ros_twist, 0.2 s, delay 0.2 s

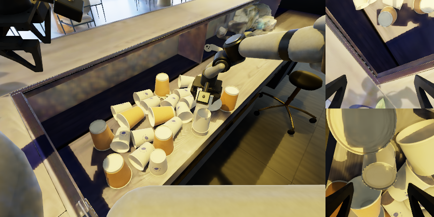R 563 -114 114, 4 -2 -100, 35 94 0, 69. L 384 315 416, 19 10 -98, -96 -19 -21, 89. Base. Camera 62 60 574, 70 0 -71, 0 -100 0

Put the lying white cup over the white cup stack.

right_twist: {linear: {x: 0.006, y: 0.005, z: -0.026}, angular: {x: -0.01, y: 0.00, z: -0.03}}
right_gripper: {position: 0.070}
left_twist: {linear: {x: 0.000, y: 0.000, z: 0.000}, angular: {x: 0.00, y: 0.00, z: 0.00}}
left_gripper: {position: 0.089}
cmd_vel: {linear: {x: 0.000, y: 0.000}, angular: {z: 0.00}}
